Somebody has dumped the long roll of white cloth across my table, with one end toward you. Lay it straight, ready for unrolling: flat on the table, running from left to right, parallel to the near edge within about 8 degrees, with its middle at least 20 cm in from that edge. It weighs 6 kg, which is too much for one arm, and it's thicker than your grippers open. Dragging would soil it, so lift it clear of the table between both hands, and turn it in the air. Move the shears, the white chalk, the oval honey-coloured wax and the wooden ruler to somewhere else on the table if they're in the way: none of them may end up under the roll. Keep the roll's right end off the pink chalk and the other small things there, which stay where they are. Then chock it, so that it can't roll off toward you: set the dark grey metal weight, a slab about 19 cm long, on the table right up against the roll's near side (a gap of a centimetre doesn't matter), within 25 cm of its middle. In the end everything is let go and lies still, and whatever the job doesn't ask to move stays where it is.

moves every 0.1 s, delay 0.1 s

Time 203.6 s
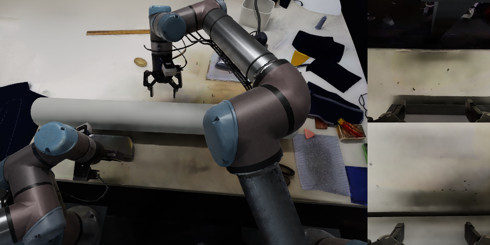C565 R470678359495582442599499490087 L420685299501599512400500507087

R514479502504506499500 L500521502
R514479502504506499500 L500520503
R514479502504507499500 L501516507
R514479502504507499500 L501511510
R514479502505507498500 L501507513
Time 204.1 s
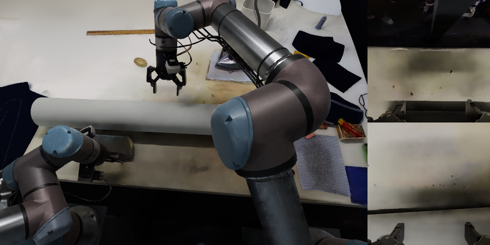C565 R474672359492584446599499483087 L420691300501599512400500507087

R514479502505507498500 L501503515
R514479502505507498500 L502500516
R514479502504506499500 L502498517
R515479502504506499500 L503498516
R515479502504506499500 L503497515
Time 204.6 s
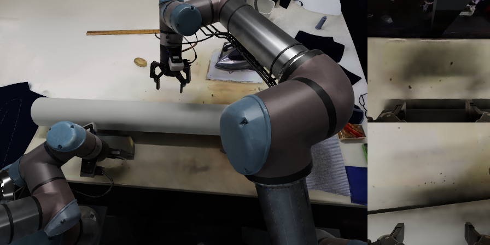C565 R478667359490586450597498477087 L420693304501599512400500507087

R515479502504506499500 L503497512
R514479501505507499500 L502497509
R514479501505507499500 L502495505
R514479501505507499500 L501494501
R514479502504507499500 L501489498
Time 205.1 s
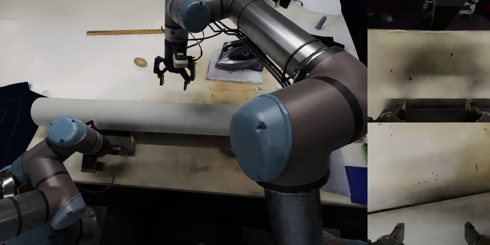C565 R482662359488588454595498470087 L421692307501599512400500507087

R515480502504507498500 L501484496
R515480502504506498500 L501481495
R515480502504506498500 L501478494
R514479501504506499500 L501477497501500500500
R514479501504507499500 L501476500502500500500
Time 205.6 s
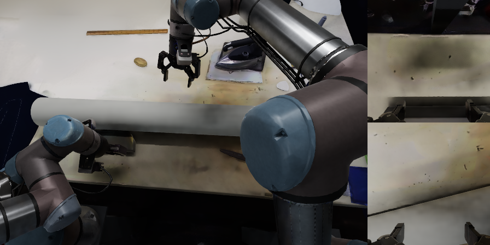C565 R486657359487590458593497464087 L421688306501599512400500507087

R514479501505507499500 L501476503503500500500
R515479502505507499500 L501476505504500500500
R515479502505507499500 L501476506505500500500
R515480502504506499500 L501476506505500499500
R515480501504506499500 L501475506505500499500
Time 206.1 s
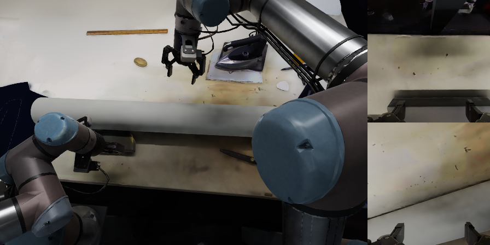C565 R490651360485592463590498457087 L421681306501599515400500508087

R514480501504506498500 L501475506505500499500
R514480501504507498500 L501475506505500499500
R514479501504507498500 L501475506505500500500
R515479502505507499500 L501475506505500500500
R515479502505507499500 L501475506505500500500
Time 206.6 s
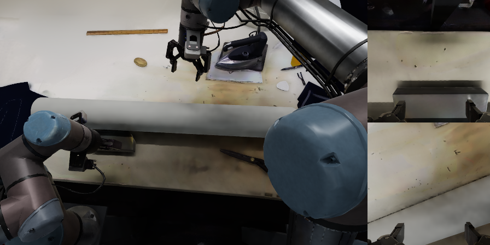C565 R493646360484593467588498452087 L421675307501598519400500508087

R515479502505507499500 L502475506505500499500
R515480501504506499500 L502475506505500499500
R515480501504506499500 L502475506505500499500
R515480501504506499500 L501475506505500499500
R511484501503505499500 L501481505504500500500
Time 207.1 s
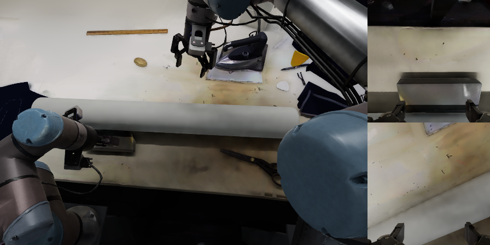C565 R498640360483595472584499446087 L421667309502597525400500508087

R508488501503504499500 L501487504
R505492501502502499500 L501492502
R503495501 L501495501
R502496501 L501497501
R502497500 L501498501
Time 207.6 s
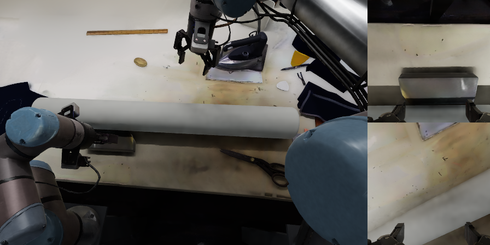C565 R500637360483595475582500443087 L421663310502596527400499508087

R501497500
R501498500
hold
hold
hold
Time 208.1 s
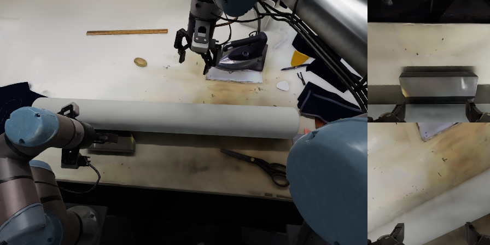C565 R500636360483596476582500443087 L421663310502596528400500508087

hold
hold
hold
hold
hold
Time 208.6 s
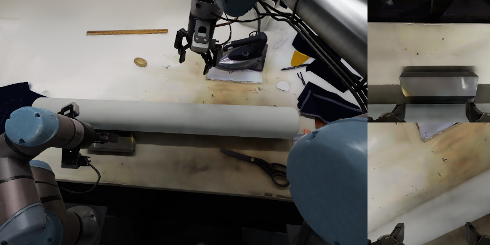C565 R500636360483596476582500443087 L421663310502596528400500508087

hold
hold
hold
hold
hold
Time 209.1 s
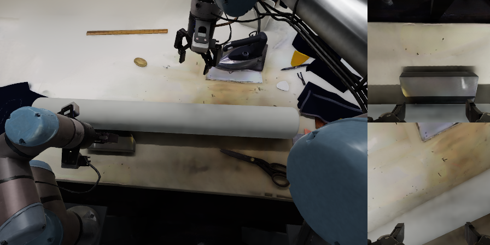C565 R500636360483596476582500443087 L421663310502596528400500508087

done
